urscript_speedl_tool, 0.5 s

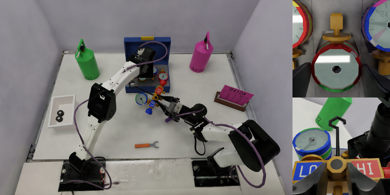R 58 738 446, -90 -16 42, 43 -58 69, 22. L -17 845 665, -2 81 59, 100 1 2, 58. Camera 939, 0 85 52, 100 0 0

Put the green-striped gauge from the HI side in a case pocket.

speedl(in_tool([-0.004, -0.017, -0.007, 0.03, -0.02, 0.13]), a=5) # right
rq_move(255) # right
speedl(in_tool([0.006, 0.002, -0.001, 0.00, 0.04, -0.03]), a=5) # left
rq_move(58) # left
